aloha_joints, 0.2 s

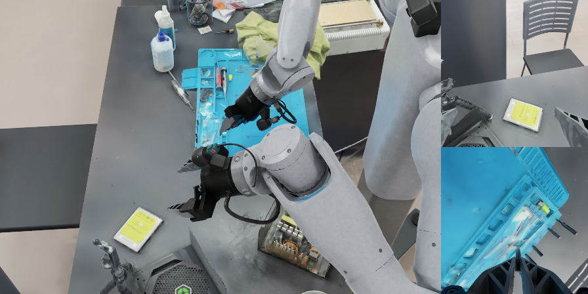R joints -5 -34 -37 -126 -26 47 32, 384 -143 54, 62 10 -78, 56 64 53, 3. L joints 75 -34 -77 -135 -104 49 62, 451 190 262, 79 -14 -59, -16 -99 2, 83. Camera 335 726 1056, 4 -63 -78, -100 -5 -1
[1.314, -0.601, -1.339, -2.362, -1.819, 0.859, 1.079, 1.00, -0.085, -0.593, -0.641, -2.196, -0.452, 0.812, 0.554, 0.04]

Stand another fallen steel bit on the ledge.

[1.314, -0.601, -1.339, -2.362, -1.819, 0.859, 1.079, 1.00, 0.080, -0.809, -0.783, -2.109, -0.641, 0.657, 0.747, 0.00]
